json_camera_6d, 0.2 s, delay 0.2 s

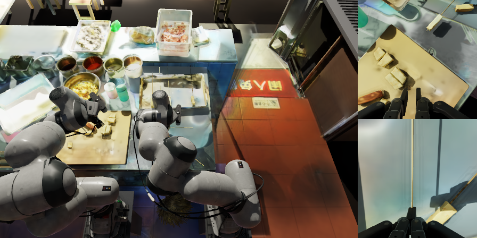R -66 49 1376, 9 49 87, -3 87 -49, 2. L -417 24 1172, 16 36 92, 64 67 -37, 17. Camera 1255, 3 -50 -86
{"right": {"position": [-0.066, 0.049, 1.376], "rotation": [0.995, -0.017, -0.094, -0.031, 0.874, -0.485], "gripper": 0.002}, "left": {"position": [-0.417, 0.024, 1.172], "rotation": [0.748, -0.652, 0.121, 0.643, 0.668, -0.374], "gripper": 0.017}}

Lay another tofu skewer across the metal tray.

{"right": {"position": [-0.050, -0.013, 1.347], "rotation": [0.972, -0.234, 0.026, 0.218, 0.850, -0.480], "gripper": 0.002}, "left": {"position": [-0.418, 0.024, 1.172], "rotation": [0.750, -0.651, 0.121, 0.642, 0.670, -0.374], "gripper": 0.017}}
